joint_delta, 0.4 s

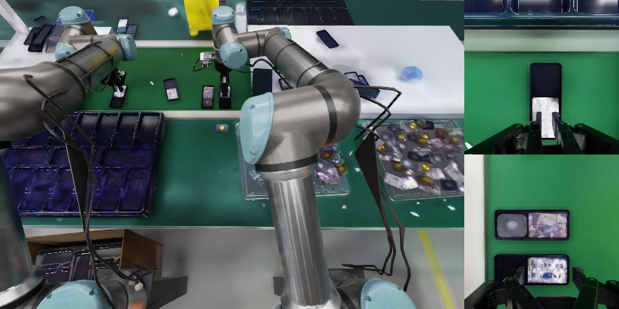R joints 104 -33 51 -107 -90 104, 771 24 20, 0 0 -100, 100 0 0, 76. L joints 94 -40 64 -115 -90 4, 773 485 17, 0 0 -100, 0 100 0, 19. Camera 75 2 741, 46 -1 -89, 0 -100 1

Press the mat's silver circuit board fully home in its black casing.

R500499499500500500501 L498505500498500499501
